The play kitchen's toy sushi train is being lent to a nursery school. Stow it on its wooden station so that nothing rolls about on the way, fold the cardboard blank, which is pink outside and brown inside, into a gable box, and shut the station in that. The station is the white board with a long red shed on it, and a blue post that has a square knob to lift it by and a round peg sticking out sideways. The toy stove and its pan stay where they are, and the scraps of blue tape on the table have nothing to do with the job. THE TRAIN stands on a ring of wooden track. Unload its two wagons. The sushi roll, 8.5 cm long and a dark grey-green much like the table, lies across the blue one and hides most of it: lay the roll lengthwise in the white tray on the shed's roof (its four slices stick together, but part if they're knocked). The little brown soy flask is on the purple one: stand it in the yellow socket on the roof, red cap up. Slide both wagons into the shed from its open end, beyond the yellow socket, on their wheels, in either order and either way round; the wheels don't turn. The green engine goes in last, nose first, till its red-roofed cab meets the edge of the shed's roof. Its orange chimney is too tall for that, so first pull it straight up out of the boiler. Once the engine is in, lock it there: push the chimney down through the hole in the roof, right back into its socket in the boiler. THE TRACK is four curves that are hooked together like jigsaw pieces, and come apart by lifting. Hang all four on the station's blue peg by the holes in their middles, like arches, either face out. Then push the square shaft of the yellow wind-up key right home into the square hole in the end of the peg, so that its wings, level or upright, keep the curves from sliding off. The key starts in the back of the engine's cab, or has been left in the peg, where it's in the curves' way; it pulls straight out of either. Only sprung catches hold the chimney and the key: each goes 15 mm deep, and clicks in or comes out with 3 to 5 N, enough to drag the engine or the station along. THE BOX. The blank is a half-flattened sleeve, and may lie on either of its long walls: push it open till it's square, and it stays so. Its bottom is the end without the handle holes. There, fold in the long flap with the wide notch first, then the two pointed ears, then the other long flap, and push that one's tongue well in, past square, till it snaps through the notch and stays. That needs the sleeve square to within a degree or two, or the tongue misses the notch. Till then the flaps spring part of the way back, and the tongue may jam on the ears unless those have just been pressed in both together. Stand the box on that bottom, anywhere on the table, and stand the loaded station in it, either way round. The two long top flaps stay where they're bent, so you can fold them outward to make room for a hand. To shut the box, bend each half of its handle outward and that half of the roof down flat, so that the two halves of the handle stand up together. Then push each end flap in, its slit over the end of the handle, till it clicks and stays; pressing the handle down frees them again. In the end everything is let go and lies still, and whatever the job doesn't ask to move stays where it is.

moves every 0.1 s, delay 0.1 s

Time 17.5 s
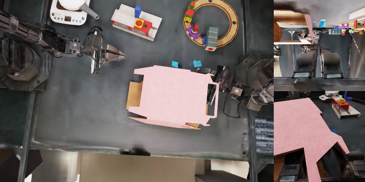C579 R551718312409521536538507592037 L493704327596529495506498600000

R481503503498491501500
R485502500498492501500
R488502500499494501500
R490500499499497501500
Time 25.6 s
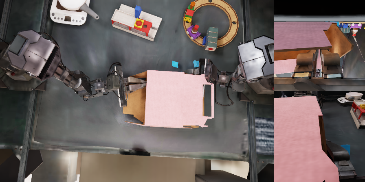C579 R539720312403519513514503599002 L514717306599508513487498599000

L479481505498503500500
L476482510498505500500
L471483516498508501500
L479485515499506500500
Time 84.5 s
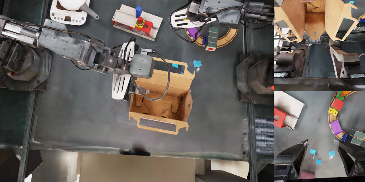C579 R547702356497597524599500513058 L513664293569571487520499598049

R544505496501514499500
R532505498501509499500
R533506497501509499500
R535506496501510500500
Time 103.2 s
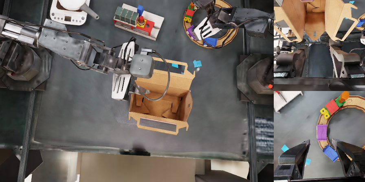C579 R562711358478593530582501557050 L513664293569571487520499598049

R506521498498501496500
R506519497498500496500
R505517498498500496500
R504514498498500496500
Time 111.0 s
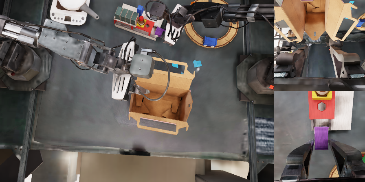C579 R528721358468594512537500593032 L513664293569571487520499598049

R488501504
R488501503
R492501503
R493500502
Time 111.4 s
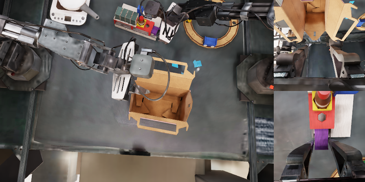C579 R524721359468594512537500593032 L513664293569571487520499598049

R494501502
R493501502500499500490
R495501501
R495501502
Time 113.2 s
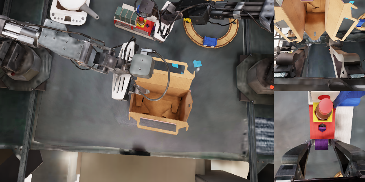C579 R519722361468594513536500593044 L513664293569571487520499598049

R517479499499501498500
R518469499
R516466500500500501500
R527479501
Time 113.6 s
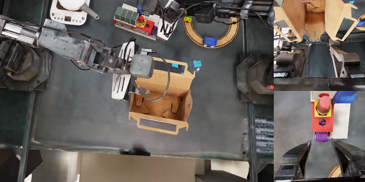C579 R522715359469594512535500594044 L513664293569571487520499598049

R538490500500499500500
R531498501
R532500500500499500500
R538502497499498499500
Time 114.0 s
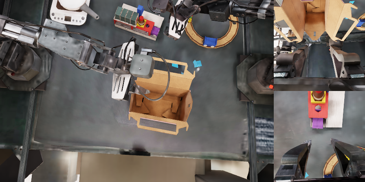C579 R532712359469594512534500594044 L513664293569571487520499598049

R544501497499498499500
R532501499
R532502498499499500507
R538504495499498499507
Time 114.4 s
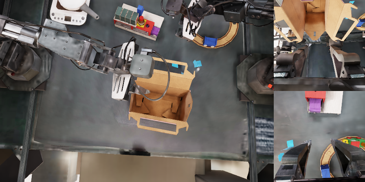C579 R543711357469594510531500595045 L513664293569571487520499598049

R545504496
R533504497499500499500
R533505496498499500500
R538506493498498499500
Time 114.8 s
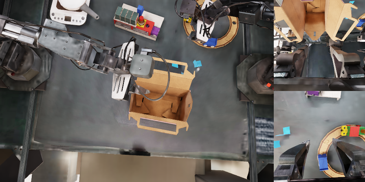C579 R554712355468594509528500596050 L513664293569571487520499598049

R544506493498499499500
R533506494
R531506494498499500500
R532506494
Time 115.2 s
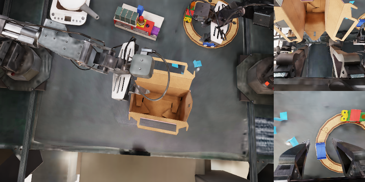C579 R565712353467594508525500597050 L513664293569571487520499598049

R532505495499499500500
R528506494
R523506494498500500500
R519509493498499499500
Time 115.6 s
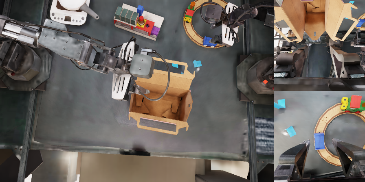C579 R574712352466594509522499598050 L513664293569571487520499598049

R516511494
R512512494498499499500
R511512495
R511512495498500499500
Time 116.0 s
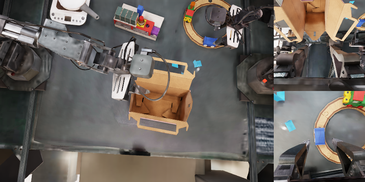C579 R578714351466593508520499598050 L513664293569571487520499598049

R511511495498499499500
R510510496
R508509496497501498500
R506507496498501498500
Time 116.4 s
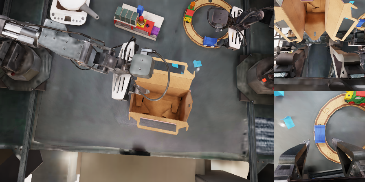C579 R580715351465593508518498598050 L513664293569571487520499598049

R505507496
R505507495497501498500
R505506495497501499500
R505506495497501499500
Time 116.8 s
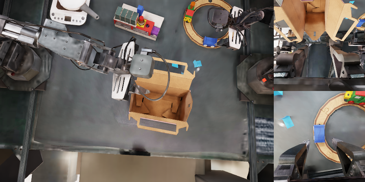C579 R580716351466593508518498598050 L513664293569571487520499598049

R504505497
R503504498
R502503498
hold
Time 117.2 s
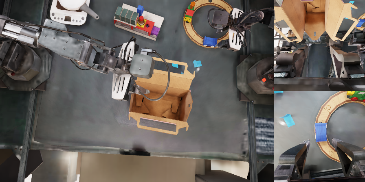C579 R581717350466594507519500598050 L513664293569571487520499598049

hold
hold
R495509501501499500500
R491519502
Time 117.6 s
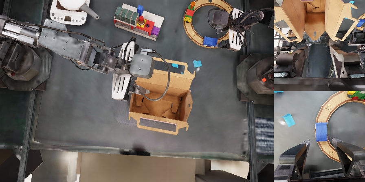C579 R581718350466594506519500598050 L513664293569571487520499598049

R491522501
R492521499
R496515497499499499500
R497509496
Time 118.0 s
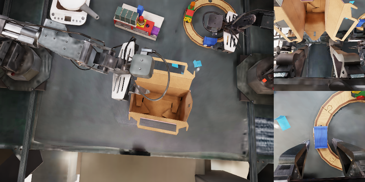C579 R579725351467594507519500598050 L513664293569571487520499598049

R499504496
R499502496
R499499499
R499497501501499501500
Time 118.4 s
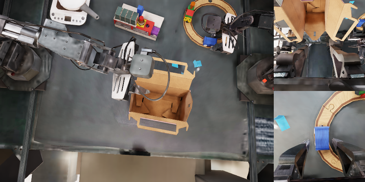C579 R579726350467594506519501598050 L513664293569571487520499598049

R498497502501499501470
R498497501501500501470
R499497501501500501482
R498497501501500501488
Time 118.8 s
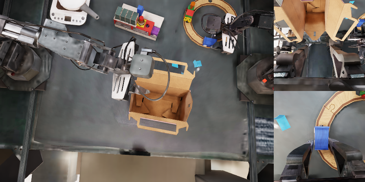C579 R579726350467594505518501598033 L513664293569571487520499598049

R499497501501500501488
R499498501501500500488
R499490501
R498483501500499499490
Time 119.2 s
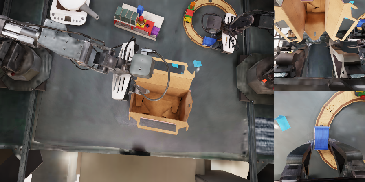C579 R579726350467594506519500598033 L513664293569571487520499598049

R494470500
R489460501502497500490
R476472502503498500490
R464487504503501500490
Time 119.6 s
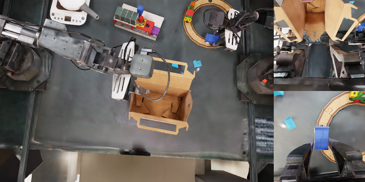C579 R578717350468595506519501598033 L513664293569571487520499598049

R455497505503503500490
R466499505
R466500504502502500490
R461500503501504500490
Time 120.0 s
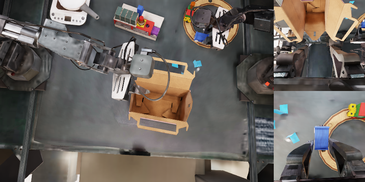C579 R566716351469595508523499597033 L513664293569571487520499598049

R456500501501503500490
R453499502502503501490
R453499504502504502490
R454498504502504502490
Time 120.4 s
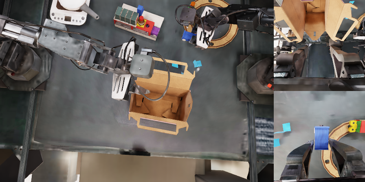C579 R553717352471595510530499595033 L513664293569571487520499598049

R458499503501503503490
R464499503501503503490
R469499504501503503490
R473498503502502503490
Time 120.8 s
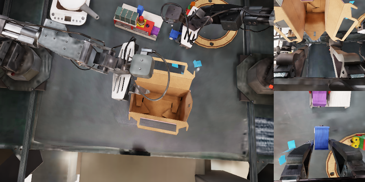C579 R542718353471595511536500593033 L513664293569571487520499598049

R477497502502501503490
R481496501502500503490
R486498502501500503490
R489500502
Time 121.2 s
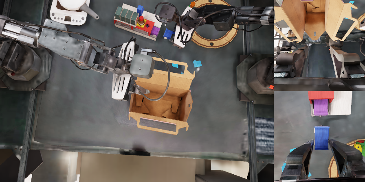C579 R537719354470595512538500592033 L513664293569571487520499598049

R490501503
R490502504
R489502505502499502490
R491500504
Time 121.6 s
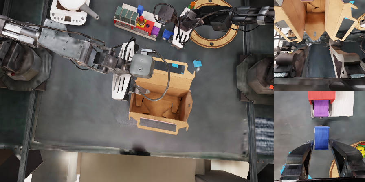C579 R536722354470595512538500592033 L513664293569571487520499598049

R491497503
R492495503
R493495502
R492494502
R492494502
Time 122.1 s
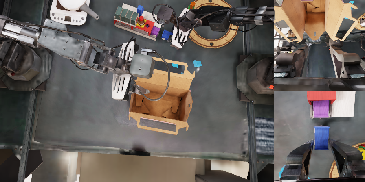C579 R536723355470595512538500592033 L513664293569571487520499598049

R494495502
R497497501
R498498500
hold
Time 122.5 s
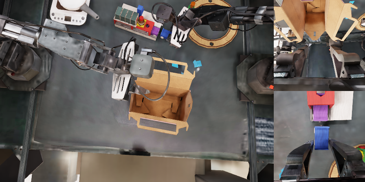C579 R534722355469594513538500592033 L513664293569571487520499598049

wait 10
R499501502499498500490
R498502505500497500490
R495503504
R493504503
R491504504499500498490
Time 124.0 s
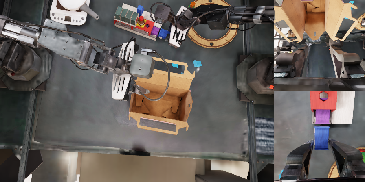C579 R532721356467594513535499594032 L513664293569571487520499598049

R490504504
R488504505
R488504505
R487503505
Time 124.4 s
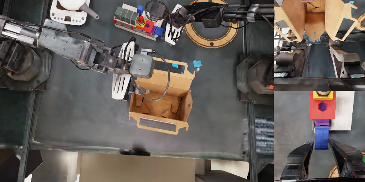C579 R528721358468594512535500594032 L513664293569571487520499598049

R488503504
R492504502
R493504502
R493504502
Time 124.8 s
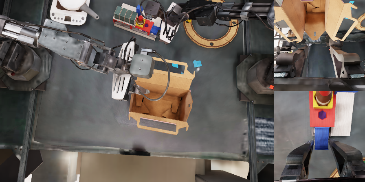C579 R524721359468594512535500594032 L513664293569571487520499598049

R493503502
R494503502
R494504502
R493505502
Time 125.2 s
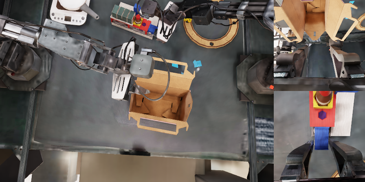C579 R521722360468594512535500594032 L513664293569571487520499598049

R495505501
R499504500
R500504500
R500503500
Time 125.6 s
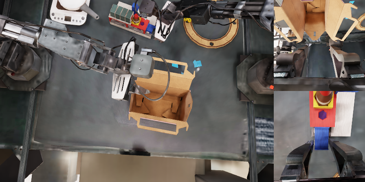C579 R520722361468594512535500594032 L513664293569571487520499598049

R501504499
R501503499
R502504500
R501503500
R502503500
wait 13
R503500501498501497490
R504501503496502493490
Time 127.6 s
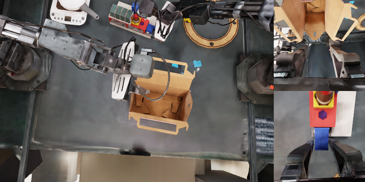C579 R520723361469594512535500594032 L513664293569571487520499598049

R497499504497501495490
R490496505499500500490
R488496505
R488497505
